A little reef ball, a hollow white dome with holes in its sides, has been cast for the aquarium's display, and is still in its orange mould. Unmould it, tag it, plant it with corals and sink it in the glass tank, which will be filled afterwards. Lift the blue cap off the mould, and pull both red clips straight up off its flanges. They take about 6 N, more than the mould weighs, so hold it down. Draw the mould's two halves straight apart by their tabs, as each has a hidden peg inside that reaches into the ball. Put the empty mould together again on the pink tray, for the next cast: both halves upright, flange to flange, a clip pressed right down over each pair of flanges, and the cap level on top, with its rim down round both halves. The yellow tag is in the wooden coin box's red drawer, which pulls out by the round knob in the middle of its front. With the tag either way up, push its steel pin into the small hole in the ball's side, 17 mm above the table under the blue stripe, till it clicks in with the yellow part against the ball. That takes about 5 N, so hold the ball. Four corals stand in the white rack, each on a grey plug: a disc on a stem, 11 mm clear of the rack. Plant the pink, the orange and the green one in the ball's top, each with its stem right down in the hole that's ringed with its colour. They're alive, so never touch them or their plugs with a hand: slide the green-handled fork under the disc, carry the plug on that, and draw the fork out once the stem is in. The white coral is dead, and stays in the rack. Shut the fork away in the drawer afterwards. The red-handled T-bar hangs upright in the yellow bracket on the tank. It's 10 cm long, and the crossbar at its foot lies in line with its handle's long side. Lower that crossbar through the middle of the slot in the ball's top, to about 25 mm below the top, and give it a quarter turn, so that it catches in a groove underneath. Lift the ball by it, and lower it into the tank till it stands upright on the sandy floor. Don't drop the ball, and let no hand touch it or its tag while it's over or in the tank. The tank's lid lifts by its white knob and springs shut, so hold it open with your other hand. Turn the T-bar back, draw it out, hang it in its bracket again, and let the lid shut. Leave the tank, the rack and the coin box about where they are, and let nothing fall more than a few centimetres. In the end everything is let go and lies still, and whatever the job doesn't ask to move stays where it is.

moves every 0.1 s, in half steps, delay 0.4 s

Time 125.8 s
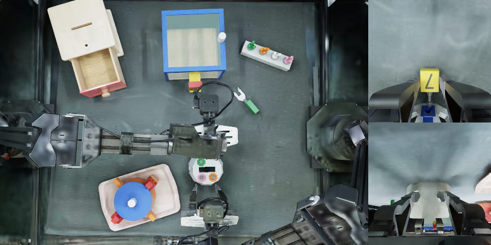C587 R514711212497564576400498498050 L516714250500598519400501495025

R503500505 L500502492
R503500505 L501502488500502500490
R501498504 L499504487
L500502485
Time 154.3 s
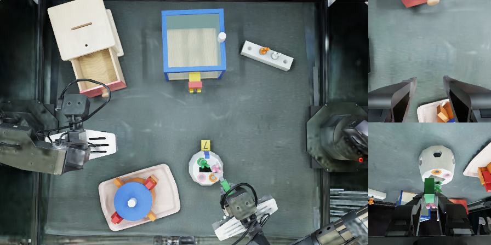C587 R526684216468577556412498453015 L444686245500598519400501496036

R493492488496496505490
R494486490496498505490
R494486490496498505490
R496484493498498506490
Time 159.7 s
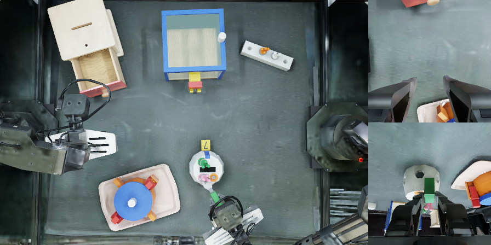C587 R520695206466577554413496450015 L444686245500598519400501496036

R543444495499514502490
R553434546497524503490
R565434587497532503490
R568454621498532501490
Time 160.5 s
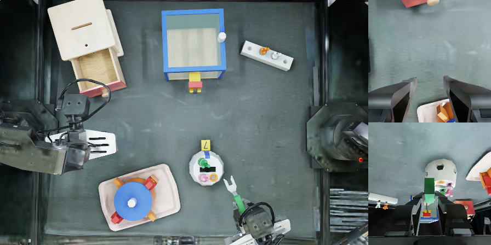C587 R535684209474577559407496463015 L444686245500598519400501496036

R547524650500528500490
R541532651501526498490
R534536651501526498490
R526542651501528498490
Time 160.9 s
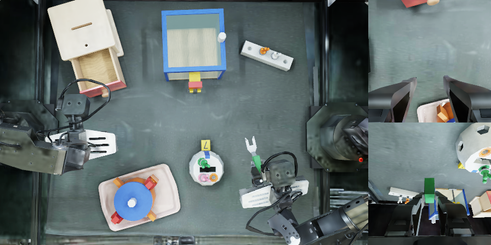C587 R546683235485577562402497481015 L444686245500598519400501496036

R518548649501530498490
R505546624501530498490
R495542600501528496490
R489546568502518499490
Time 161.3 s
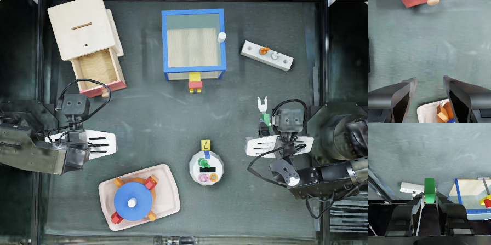C587 R552688262496577564400497497015 L444686245500598519400501496036

R485552548502510501490
R486546529
R492538523
R496522513
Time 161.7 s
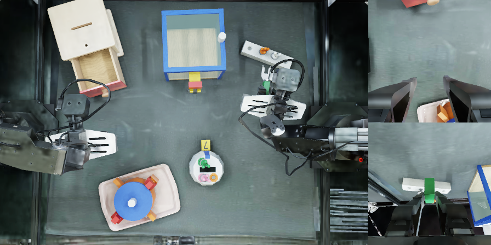C587 R554696283509577564401499515015 L444686245500598519400501496036

R500512506
R501506502
R501504502
R502504501
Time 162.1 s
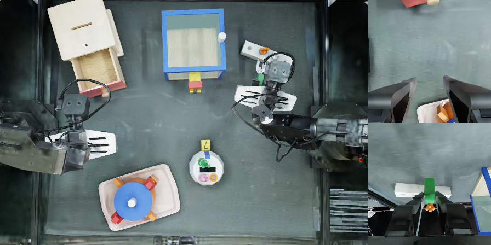C587 R552703289510576564402499518015 L444686245500598519400501496036

R504504501
hold
hold
hold
hold
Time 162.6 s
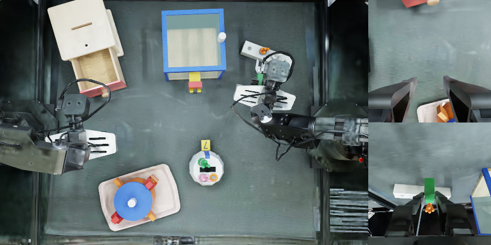C587 R552704289510576564402498518015 L444686245500598519400501496036

hold
R501500504
R499500510
R498500514
R497500518500502500490
R498498520
R498498522
R494496521
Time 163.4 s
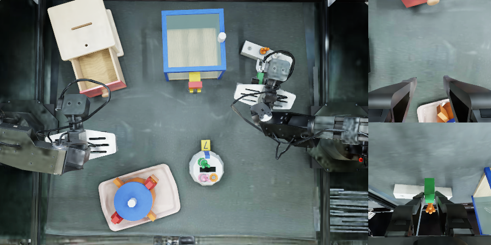C587 R552705290511576564402499519015 L444686245500598519400501496036

R494496521
R494496521
R494496521
R495496519
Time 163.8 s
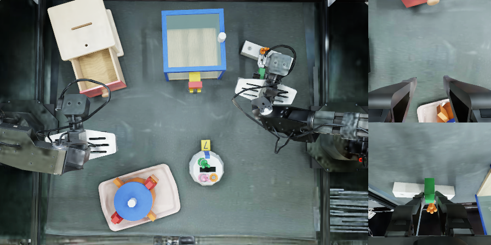C587 R554705294513576564402499520015 L444686245500598519400501496036

R495496517
R496496513
R496494507
R495490505
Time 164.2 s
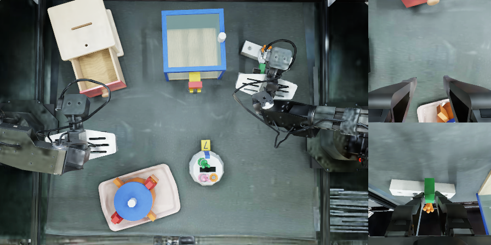C587 R554705297512576564402499520015 L444686245500598519400501496036

R495486505
R495478505501502504490
R496472505500502506490
R495468505500502508490
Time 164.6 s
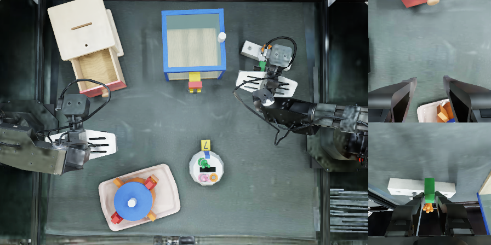C587 R554705298512576564402499519015 L444686245500598519400501496036

R493466504502500509490
R490450497502500507490
R488436492
R478440467501496504490
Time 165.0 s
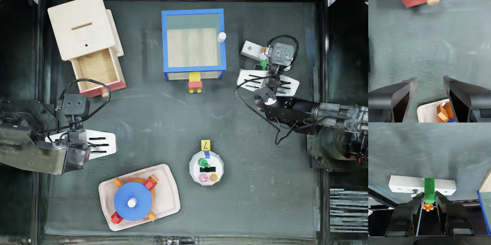C587 R554703299512576563402499520015 L444686245500598519400501496036

R471452442499492504490
R457464403499486504490
R451472378499484504490
R447474363501482504490
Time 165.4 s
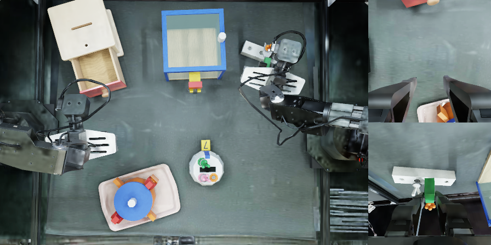C587 R555697299511576564402497521015 L444686245500598519400501496036

R448474361499484504490
R450476359499484502490
R452476360499484502490
R451478355499484502490
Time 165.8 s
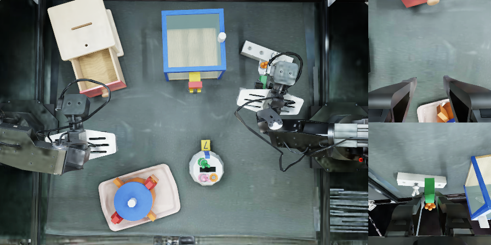C587 R551691285508576564401497516015 L444686245500598519400501496036

R453478356498484501490
R454484354498484501490
R454484354497484503490
R454488352497484503490
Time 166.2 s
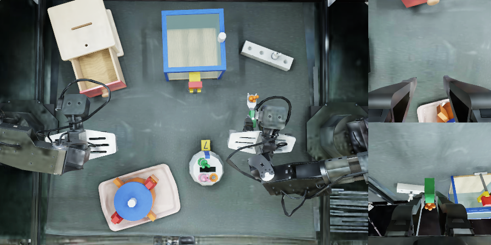C587 R542688258501576565400496506015 L444686245500598519400501496036

R456492353497484503490
R461498366498486501490
R465500380496488501490
R461502416497492503490
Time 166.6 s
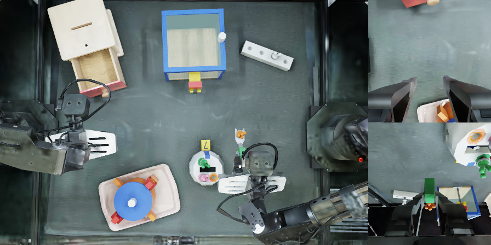C587 R535686234495576564400497497015 L444686245500598519400501496036

R457502444497496503490
R459500468
R462496479
R474492489
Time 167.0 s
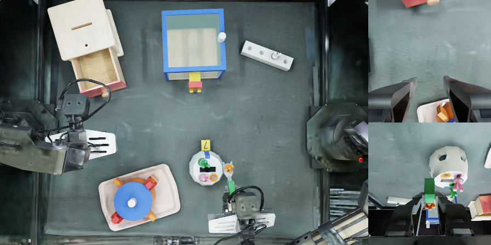C587 R528688213491577564401497490015 L444686245500598519400501496036

R486488492
R491486493
R493486494
R494486492
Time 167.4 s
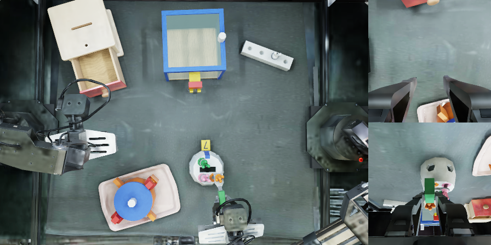C587 R523690208491577564401497489015 L444686245500598519400501496036

R493486494
R495488495
R497488495
R499490496
R499494498
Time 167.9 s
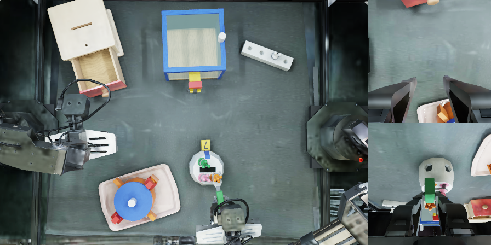C587 R522690208491577564401497489015 L444686245500598519400501496036

R501494498
hold
hold
hold
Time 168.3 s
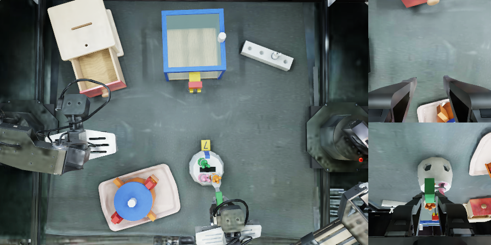C587 R521689208490577563401496489015 L444686245500598519400501496036

hold
hold
R501500498497502503490
R502504494495506505490
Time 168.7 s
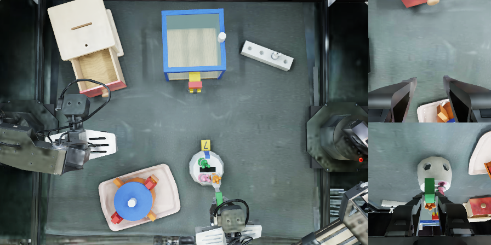C587 R521688207489577563401496489015 L444686245500598519400501496036

R501504496497504503490
R502504499
R502506501
R501508498
R502514499
R502518501503502497490
R502524501
